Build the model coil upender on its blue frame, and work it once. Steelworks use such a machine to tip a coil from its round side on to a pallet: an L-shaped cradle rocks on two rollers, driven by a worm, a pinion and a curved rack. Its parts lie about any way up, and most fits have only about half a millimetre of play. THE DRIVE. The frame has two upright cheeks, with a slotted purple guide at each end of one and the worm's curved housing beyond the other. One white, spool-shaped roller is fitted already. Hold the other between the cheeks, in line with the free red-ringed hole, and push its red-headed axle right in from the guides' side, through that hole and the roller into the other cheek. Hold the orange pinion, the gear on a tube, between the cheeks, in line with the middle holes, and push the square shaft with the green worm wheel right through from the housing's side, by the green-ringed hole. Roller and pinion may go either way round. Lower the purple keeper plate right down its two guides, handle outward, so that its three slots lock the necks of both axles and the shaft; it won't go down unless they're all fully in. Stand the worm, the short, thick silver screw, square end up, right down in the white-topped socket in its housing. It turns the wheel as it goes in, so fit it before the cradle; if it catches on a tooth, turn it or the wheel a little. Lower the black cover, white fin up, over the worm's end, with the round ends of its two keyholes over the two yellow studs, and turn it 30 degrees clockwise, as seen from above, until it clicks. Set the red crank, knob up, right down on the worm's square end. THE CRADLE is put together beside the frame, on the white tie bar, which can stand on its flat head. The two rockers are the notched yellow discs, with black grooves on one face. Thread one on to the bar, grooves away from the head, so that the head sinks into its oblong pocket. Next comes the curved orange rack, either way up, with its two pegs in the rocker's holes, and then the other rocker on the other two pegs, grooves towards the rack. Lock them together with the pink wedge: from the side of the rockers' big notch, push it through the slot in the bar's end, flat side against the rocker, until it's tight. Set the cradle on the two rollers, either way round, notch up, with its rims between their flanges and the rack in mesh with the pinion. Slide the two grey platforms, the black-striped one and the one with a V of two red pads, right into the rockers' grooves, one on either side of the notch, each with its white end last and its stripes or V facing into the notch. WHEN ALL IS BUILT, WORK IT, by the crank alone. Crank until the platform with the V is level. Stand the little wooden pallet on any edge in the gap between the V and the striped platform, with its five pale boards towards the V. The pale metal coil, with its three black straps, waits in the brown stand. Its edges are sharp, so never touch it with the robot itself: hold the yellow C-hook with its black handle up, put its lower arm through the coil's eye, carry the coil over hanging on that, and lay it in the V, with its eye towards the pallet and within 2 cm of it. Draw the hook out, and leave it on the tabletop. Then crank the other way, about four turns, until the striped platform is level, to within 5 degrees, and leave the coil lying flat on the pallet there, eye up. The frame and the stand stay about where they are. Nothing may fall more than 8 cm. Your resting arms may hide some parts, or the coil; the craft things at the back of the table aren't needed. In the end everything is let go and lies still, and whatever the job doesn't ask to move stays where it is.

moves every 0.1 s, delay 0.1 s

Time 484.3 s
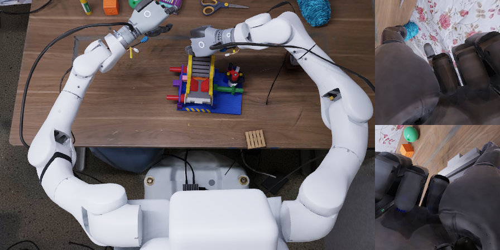C573 R517769408505577564600500492076e606713329 L490756426535574557538433563036e413732303

R500503499
R500505497
R500505496
R500507495
R500509494
R500507495
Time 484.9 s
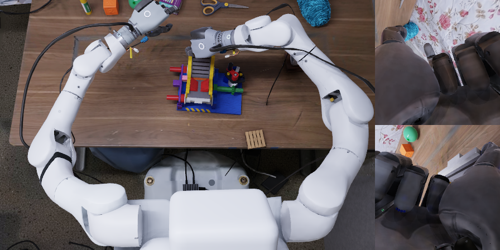C573 R517770408505577564600501492076e606714329 L489756426535574557538433564036e413732303

R500505496
R501503498
R501503498
R501503498
R501503498
R501503498
R501503498
R500503498
R500503498
R500502498
R500502498
R500503498
R500503498
R500502498500500500514
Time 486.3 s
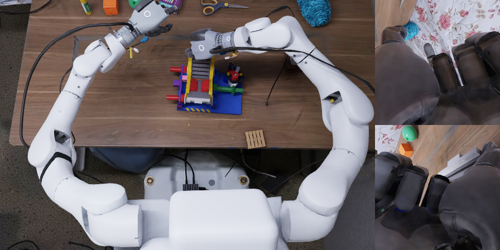C573 R517771407504576564600501492076e607715328 L490756426535574557538433564036e413732303

R500502498500500500505
R500503498
R501502499
R501502499
